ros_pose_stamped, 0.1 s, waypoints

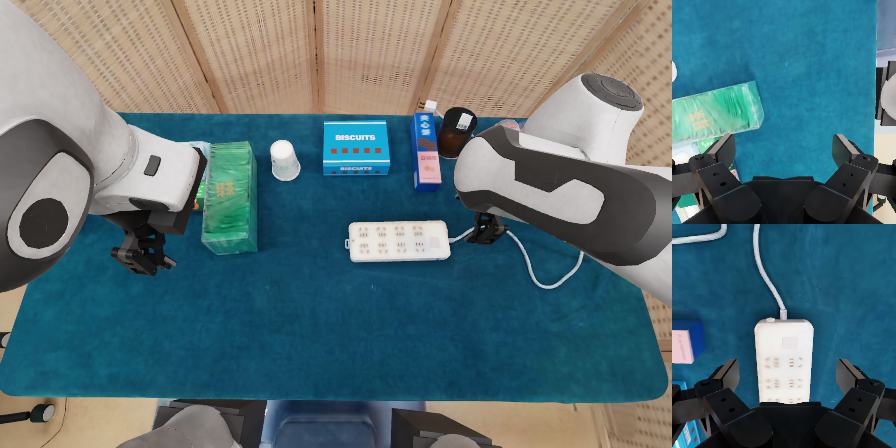R 466 -231 152, -4 12 -99, -99 -13 3, 85. L 327 243 304, -1 0 -100, -100 3 1, 85. Camera 181 4 754, 38 3 -93, 10 -99 1
right_pose: {position: {x: 0.4663, y: -0.2306, z: 0.1518}, orientation: {x: -0.748, y: 0.660, z: 0.057, w: 0.031}}
right_gripper: {position: 0.0850}
left_pose: {position: {x: 0.3273, y: 0.2431, z: 0.3036}, orientation: {x: 0.698, y: -0.716, z: -0.004, w: 0.004}}
left_gripper: {position: 0.0849}

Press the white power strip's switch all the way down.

right_pose: {position: {x: 0.4575, y: -0.2386, z: 0.1569}, orientation: {x: -0.747, y: 0.662, z: 0.055, w: 0.017}}
